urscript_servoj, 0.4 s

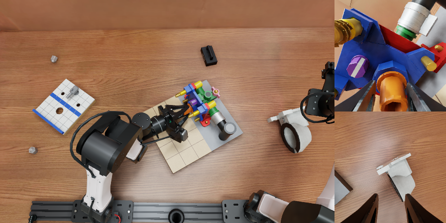R joints -27 80 85 -71 -2 -15, 285 -386 260, 38 -17 -91, -23 -97 9, 34. L joints -27 120 29 86 33 66, 326 -33 100, 47 -88 -7, -43 -16 -89, 37. Camera 25 33 888, 36 0 -93, 0 -100 0
servoj([-0.4794, 1.3952, 1.4860, -1.2349, -0.0340, -0.2537]) # right
rq_move(164) # right
servoj([-0.4776, 2.0955, 0.5024, 1.5084, 0.5800, 1.1488]) # left
rq_move(155) # left

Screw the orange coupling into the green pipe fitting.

rq_move(162) # right
servoj([-0.4737, 2.0934, 0.5064, 1.4994, 0.5838, 0.7352]) # left
rq_move(157) # left
